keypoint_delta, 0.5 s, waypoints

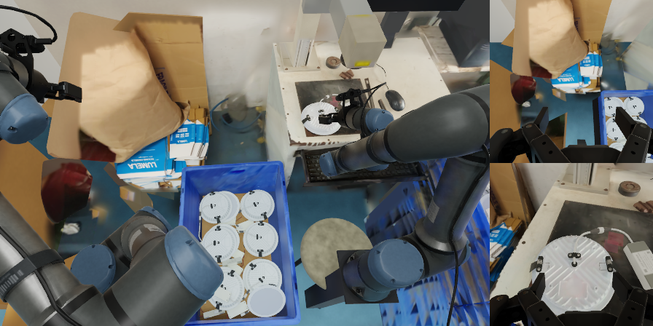R 338 929 742, -22 71 67, 95 0 31, 88. L -461 579 510, -3 88 47, 100 1 4, 87. Camera 1007, 0 87 49, 100 0 0

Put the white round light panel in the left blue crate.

R481518545501498504501498502
